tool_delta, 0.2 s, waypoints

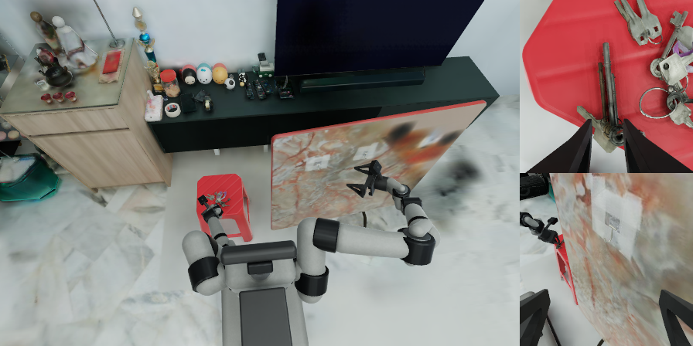R 376 958 545, -80 37 47, 50 0 86, 89. L -285 1427 587, -16 88 46, 81 -15 57, 25. Camera 1463, -1 86 51, 100 1 0

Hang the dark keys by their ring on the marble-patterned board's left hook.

R500500500 L510502512497502498499
